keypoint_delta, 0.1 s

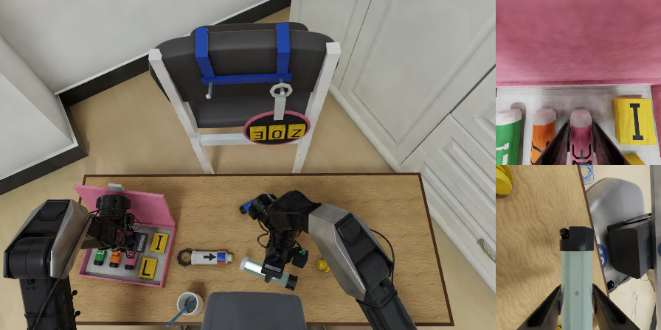R 36 901 99, -20 87 -46, -28 -50 -82, 32. L -337 953 191, 1 99 14, 99 1 -13, 23. Camera 1276, -2 91 41, 100 2 0

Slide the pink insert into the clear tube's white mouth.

R500500500495492487504508514 L500468503486500506515500502
